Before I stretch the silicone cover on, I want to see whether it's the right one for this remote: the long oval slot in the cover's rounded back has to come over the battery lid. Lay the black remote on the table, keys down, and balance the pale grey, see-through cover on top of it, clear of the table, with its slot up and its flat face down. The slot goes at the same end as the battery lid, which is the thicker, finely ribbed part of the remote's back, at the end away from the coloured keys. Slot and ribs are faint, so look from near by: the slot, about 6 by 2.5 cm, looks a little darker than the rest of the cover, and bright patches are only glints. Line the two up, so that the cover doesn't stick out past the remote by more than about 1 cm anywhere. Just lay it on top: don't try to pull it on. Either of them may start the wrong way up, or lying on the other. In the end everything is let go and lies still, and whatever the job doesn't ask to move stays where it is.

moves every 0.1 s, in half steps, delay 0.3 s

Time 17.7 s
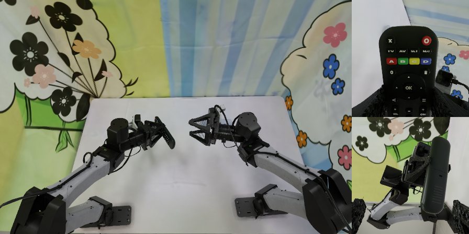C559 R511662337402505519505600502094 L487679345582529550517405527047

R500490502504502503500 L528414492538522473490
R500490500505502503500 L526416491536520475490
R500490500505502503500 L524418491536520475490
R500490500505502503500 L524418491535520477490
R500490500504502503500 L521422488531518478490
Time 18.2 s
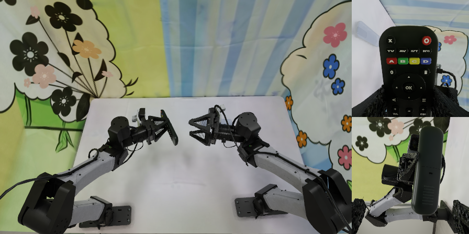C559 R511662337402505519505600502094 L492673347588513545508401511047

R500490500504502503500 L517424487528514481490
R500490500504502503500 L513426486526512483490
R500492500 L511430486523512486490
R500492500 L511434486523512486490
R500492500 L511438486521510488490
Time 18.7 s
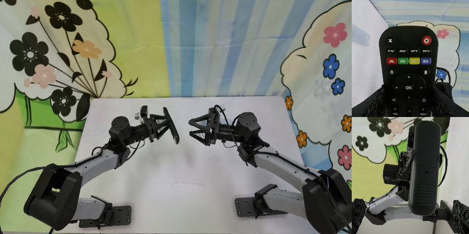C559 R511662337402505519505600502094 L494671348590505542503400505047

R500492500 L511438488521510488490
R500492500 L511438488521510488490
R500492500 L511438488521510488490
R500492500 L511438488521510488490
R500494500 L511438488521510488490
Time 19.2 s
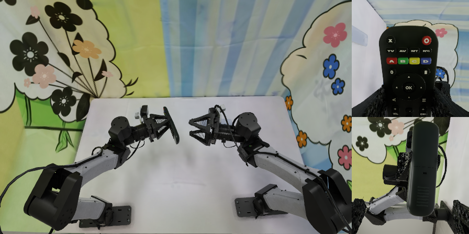C559 R511662337402504519505600503094 L494670348591504542503400504047

R500496500 L511438488521510488490
R500496500 L510442490521508488490
R500496500 L508448493519506490490
L503458495514504493490
L501470496509502496490
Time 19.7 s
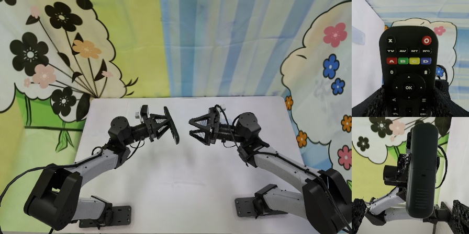C559 R511661337402504519504600504094 L494668348592502540501400502047

L502474498509502496490
L502474498509500496490
L502474498509500496490
L500476498507500495490
L500476500507500495490
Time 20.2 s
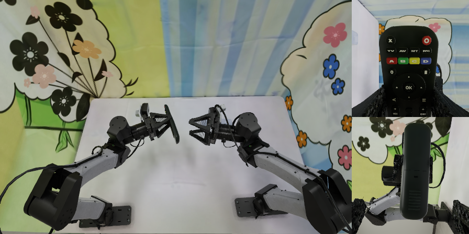C559 R511661337402503519504600504094 L495666347592498538499400498047

L500476500509500496490
L500476500509500496490
L500476498509500498490
L500478498507500497490
L502478498507500497490
R492498500 L500478498507500497490
R484498501 L500478500507500497490
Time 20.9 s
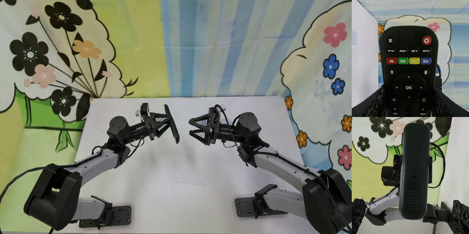C559 R511661337402503520504600504094 L495665347592498538499400498047

R464498507 L500478500507500497490
R452498513 L500478498507500497490
R457498520498504500500 L502478498507500497490
R460490524 L502478498507500497490
R466484526502506502500 L500478500507500497490
R465486523 L500478500507500497490
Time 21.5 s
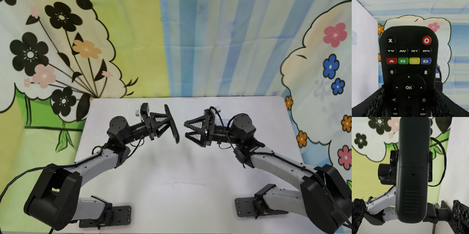C559 R506662335402504518505600503094 L495665347592498538499400498047

R471490523 L500478500507500497490
R475490521 L500478498507500497490
R476490519 L500478498507500497490
R476488519 L500478498507500497490
R474488517 L500478498507500497490
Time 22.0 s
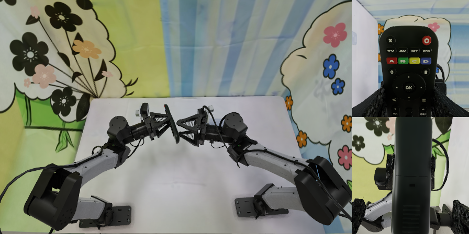C559 R500663337402505519505600502094 L495665347592498538498400498047

R478488518 L500478498507500497490
R480490516 L500480498507500497490
R485490515 L500482498507500497490
R487490514 L500486498
R489490512 L498486500
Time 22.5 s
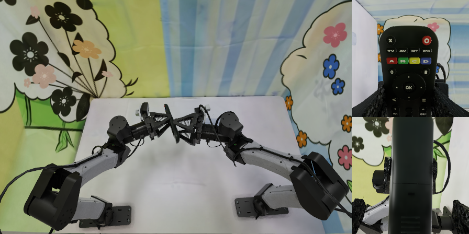C559 R497662338402505520505600502094 L495664347592497538498400497047

R491490512 L498486500
R491490512 L498486498
R491490512 L500486498
R491490512 L500488498
R491490512 L498488498
R492492511 L498488498
R497496505 L498488498
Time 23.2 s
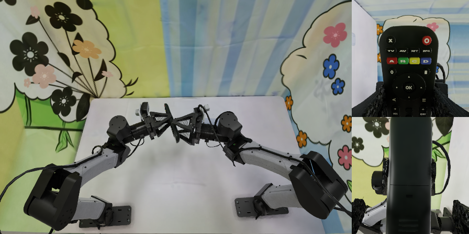C559 R496662338402505520505600502094 L495664347592497538498400497047

R497498504 L500488498
R497498504 L500488498
R497498504 L500488498
R497498504 L498490500
R497500504 L498490500
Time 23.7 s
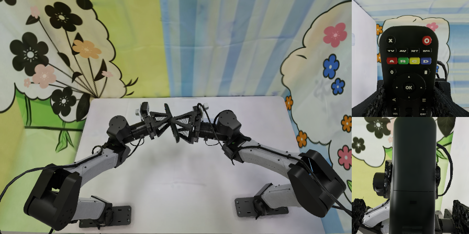C559 R495661339402504520505600503094 L495664347592497538498400497047

R499500504 L498490498
L500490498
L500490498
L498490498
L498490498
L500490498
L500490498
L498490498
L498490500
L498490500
R500502500500500500460 L500490498
R500506500500500500460 L500490498
R500506500500500500460 L500490498
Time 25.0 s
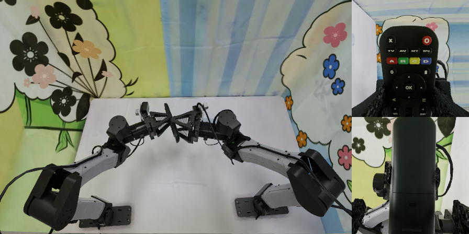C559 R495661340402504520505600503094 L495664347592497538498400496047

R500504500500500500481 L498490498
R502502498502500500490 L498494498
R502502498500500500490 L498496498
R502502498500500500490 L500496498
L500496498
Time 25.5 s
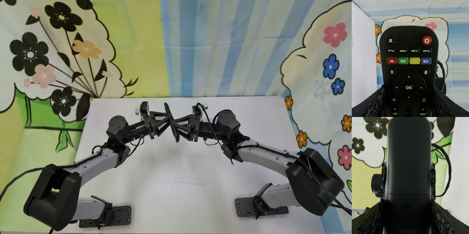C559 R495662340402504520505600503047 L495663347592496538497400496047

L498496498
L498496498
L498496498
L498496498
L498496498
L500496498
L500496498
L500496498
L498496498
L498496498
L500496500
L500496500
hold
L498496500
L498496500
hold
L500496498
L500496498
L500496498
L498496500
L498496500
hold
L500496498
L500496498500500500534
L500496498500500500534
L500500502500500500522
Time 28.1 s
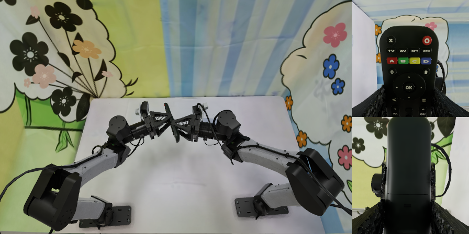C559 R495662340402504520504600503047 L495663347592496538498400495047

R498494502 L501514506
R498494502 L501518506493500503500
R498494502 L503518505493500503500
R500494502 L503518505493500503500
R500494502 L503518505493500503500
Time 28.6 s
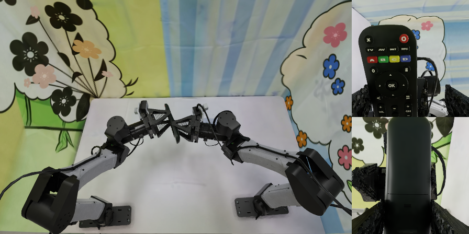C559 R495663340402504520505600503047 L495660346592494538496400492079

R498494502 L495518503493500503500
R498494502 L489518502493500503500
R498494502 L469520492493500503500
R500494502 L449520479493500503500
R499500504503498496490 L426520484493498505500
R499508506506498491490 L417522495492498507500
R499520506512494482490 L430534524488498510500
R496530507518492473490 L442546543483496515500
R496524509520490473490 L462546547483498515500
R496524511525488468490 L464540564485496515500
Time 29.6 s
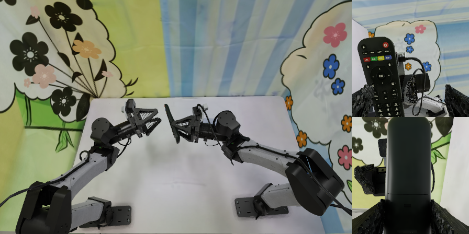C559 R495664339402506520506600503047 L482655346591490541496401485080

R496532509526484465490 L460544573483494515500
R496534509523486468490 L463548568481494514500
R498546508524484462490 L470550555481494512500
R498560508524482456490 L479552543480496510500
R500566512527480450490 L486554530480498508500
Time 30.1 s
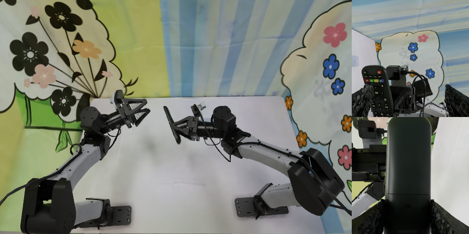C559 R495669341404520517522596514047 L473653356589494545502402483080

R501568515529480449490 L491556523478500506500
R505572513529482447490 L495554515478500506500
R505576513530484445490 L497552516479500504500
R507576514530484443490 L495550515481500504500
R506574511530482443490 L495550513481500504500
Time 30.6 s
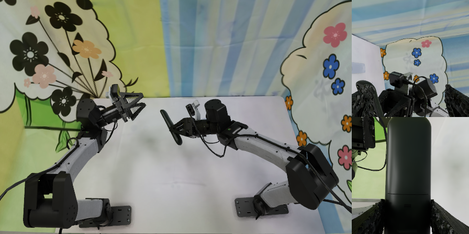C559 R494677342409540512542585531047 L469652361588497547506402483080

R506572509530480443490 L495550513481500504500
R508572510530482443490 L495550515481500504500
R510570510530482443490 L495548515481500502500
R512570513528482443490 L495548515481500502500
R511568515528482443490 L495550515481500502500
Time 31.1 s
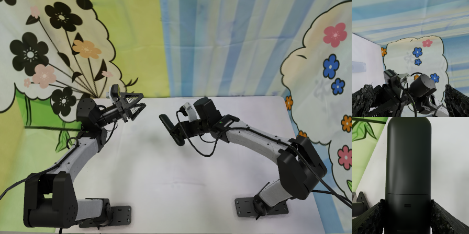C559 R495689345424563515561562549047 L469653361588498547506402483080

R513566517530482443490 L495548513481498502500
R513566515531482441490 L495546513481498502500
R515564515531482441490 L495546513481498502500
R515568517528484446490 L495546513481498502500
R517570516524488452490 L495546513481498502500
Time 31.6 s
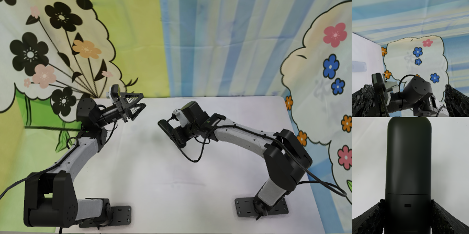C559 R495700347443580521570533564047 L469653361588498547506402483080

R516554513516492462490 L495546513481498502500
R512548511512494474490 L495544513483498503500
R508540510508496483490 L496534509487498501500
R504542509505496487490 L499518504493500503500
R503544507504496489490 L500510502
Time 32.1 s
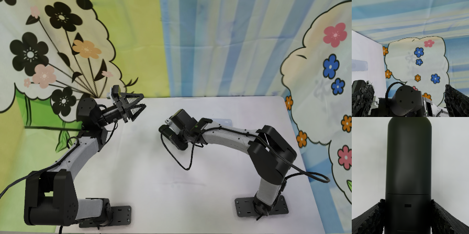C559 R496712348462588528569506572047 L469656362588500547507401487080

R504542503502496490490 L500508502
R506540499502496490490 L500506502
R507540497502496490490 L500504502
R507544497502496490490
R507546497500498490490
